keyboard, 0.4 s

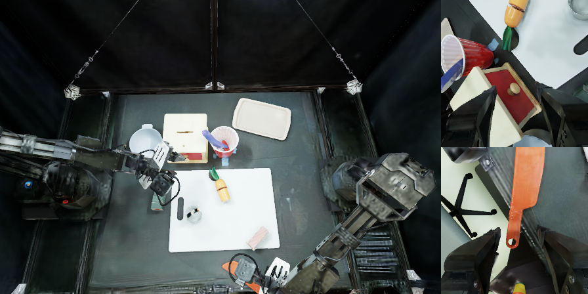R 139 866 -73, -14 99 -7, 46 13 88, 47. L -126 795 285, 62 77 17, -52 57 -64, 50. Camera 919, 1 91 41, 100 -1 0

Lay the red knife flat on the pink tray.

R> d18 f4 s16 i7 e6 x1 L> a1 f9 w6 i8 e6 j7 x1
